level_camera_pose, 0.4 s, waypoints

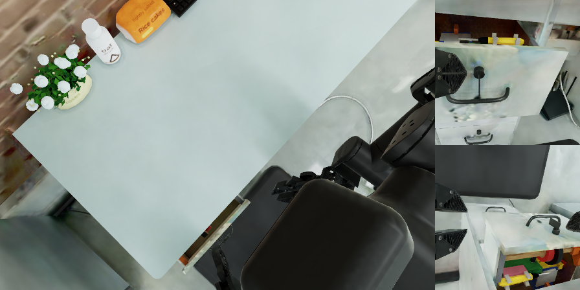R 192 1107 29, -59 79 -15, -68 -39 63, 25. L -2 1130 -152, -30 59 75, 46 78 -43, 0. Camera 998, 0 99 17, 100 0 0
R548777257441579485432461563025 L500782212470559575546578457000

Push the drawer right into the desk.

R548777257441579485432461563026 L492784217471561574546577455000
